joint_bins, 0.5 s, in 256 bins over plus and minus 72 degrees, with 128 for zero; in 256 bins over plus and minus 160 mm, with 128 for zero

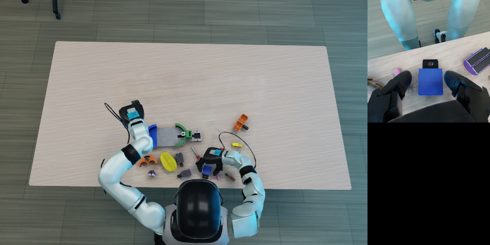R joints -40 -30 36 41 -29 -53 25, 187 -61 43, -63 14 -76, 23 97 -1, 50, tips -13 52 128, -14 110 126, -47 42 56. L joints -110 72 -94 -10 -14 71 -17, 351 232 256, -1 0 -100, 98 19 -1, 94, tips 19 25 124, 20 136 130, 46 40 54. Camera 59 57 1200, 30 0 -95, 3 -100 1

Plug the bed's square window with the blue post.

128 128 127 128 127 128 129 151 128 128 128 128 128 128 128 128 128 128 128 128 128 128 128 128 255 128 128 128 128 128 128 128 128 128
